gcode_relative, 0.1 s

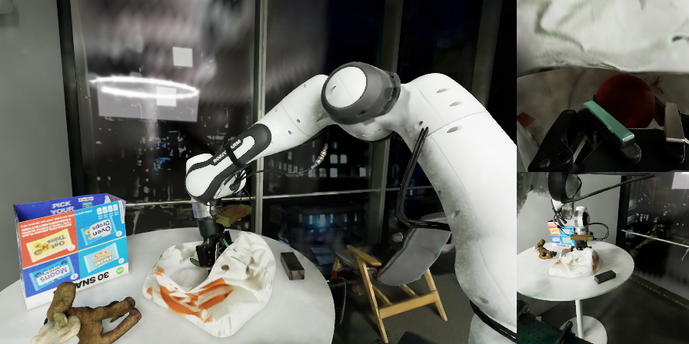R 612 82 35, -23 -9 -97, -41 91 1, 70. Camera 7 468 429, 75 -65 -13, -66 -75 2

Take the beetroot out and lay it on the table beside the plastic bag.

G91 G1 X-1.7 Y6.5 Z4.6 A0.0 B0.0 C0.0 S30.3
